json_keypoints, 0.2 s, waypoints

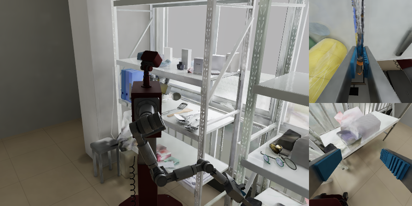R 516 -390 -106, 74 -3 -67, -3 -100 2, 74. L 109 747 75, -35 -16 -92, 46 -89 -2, 10. Base. Head 50 46. Camera -20 -1387 825, 3 94 -34, 100 -4 0
{"right": {"points": [427.8, -386.4, -25.4, 517.5, -343.1, -107.1, 515.2, -437.1, -105.5]}, "left": {"points": [151.4, 766.7, 185.7, 115.9, 733.8, 74.8, 102.0, 760.6, 75.4]}, "base": [0.0, 0.0, 0.000], "head": [0.868, 0.798]}

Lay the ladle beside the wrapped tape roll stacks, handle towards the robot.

{"right": {"points": [428.3, -386.1, -24.8, 517.8, -343.1, -106.9, 515.2, -437.1, -105.1]}, "left": {"points": [129.7, 795.9, 164.7, 99.8, 761.5, 53.2, 88.1, 777.7, 53.1]}, "base": [0.0, 0.0, 0.002], "head": [0.864, 0.798]}
